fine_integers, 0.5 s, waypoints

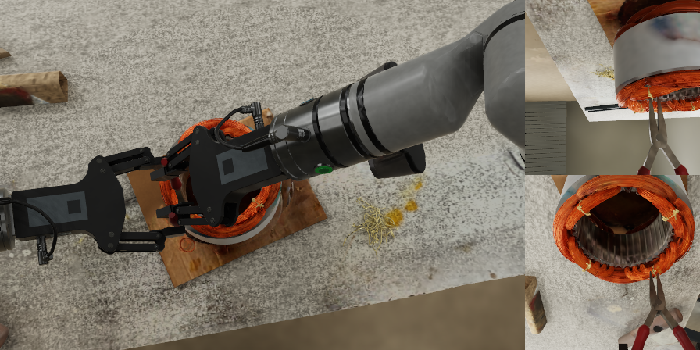R 336 89 223, -6 78 -62, -99 -10 -3, 29. L 336 97 202, 10 -96 -24, 99 10 3, 61. Camera 215 13 777, 23 -2 -97, -8 -100 0
33599,8876,22250,-17816,15892,8368,2859,33564,9666,20231,13200,14178,-9940,6132

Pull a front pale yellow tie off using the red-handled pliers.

33664,8891,22278,-17765,15916,8310,1682,33551,9676,20264,13187,14131,-9967,3008
